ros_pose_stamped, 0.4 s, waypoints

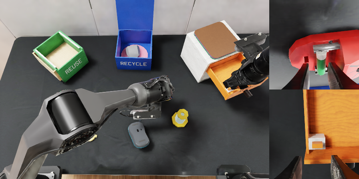R 289 -306 170, 13 5 -99, 39 -92 0, 31. L 328 -32 37, 42 12 -90, -9 99 9, 20. Camera -1 -5 718, 44 3 -90, 0 -100 -3
right_pose: {position: {x: 0.2886, y: -0.3064, z: 0.1698}, orientation: {x: -0.978, y: -0.196, z: -0.067, w: 0.014}}
right_gripper: {position: 0.0313}
left_pose: {position: {x: 0.3281, y: -0.0316, z: 0.0369}, orientation: {x: -0.034, y: 0.974, z: 0.055, w: 0.215}}
left_gripper: {position: 0.0198}

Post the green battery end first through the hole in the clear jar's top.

right_pose: {position: {x: 0.2879, y: -0.3067, z: 0.1701}, orientation: {x: -0.978, y: -0.194, z: -0.069, w: 0.013}}
right_gripper: {position: 0.0320}
left_pose: {position: {x: 0.3315, y: -0.0268, z: 0.0243}, orientation: {x: -0.038, y: 0.974, z: 0.060, w: 0.216}}
left_gripper: {position: 0.0188}
